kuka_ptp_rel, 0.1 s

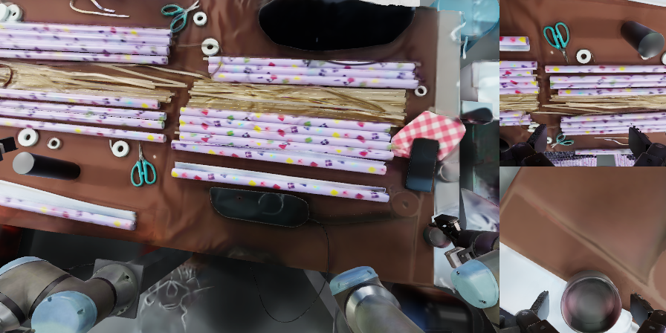R joints 31 -93 144 -141 -90 -1, 279 -595 32, 1 1 -100, 85 53 1, 88. L joints 72 -127 113 -104 -81 -14, 375 448 424, 48 2 -88, 1 100 3, 88. Camera 317 -54 838, 14 7 -99, 11 -99 -5

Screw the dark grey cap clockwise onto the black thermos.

R: PTP_REL {A1 0.00, A2 0.36, A3 0.15, A4 -0.51, A5 0.00, A6 0.00}
